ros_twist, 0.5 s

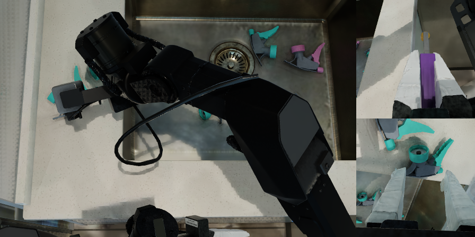R 457 2 274, 46 26 -85, 85 14 50, 46. L 124 -156 291, -2 -93 -38, -96 11 -24, 16. Camera 149 -25 1063, 24 -10 -97, -19 -98 5

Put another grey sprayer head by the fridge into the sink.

right_twist: {linear: {x: 0.002, y: 0.009, z: 0.004}, angular: {x: -0.01, y: -0.06, z: 0.06}}
right_gripper: {position: 0.046}
left_twist: {linear: {x: 0.000, y: 0.000, z: 0.000}, angular: {x: 0.00, y: 0.00, z: 0.00}}
left_gripper: {position: 0.000}
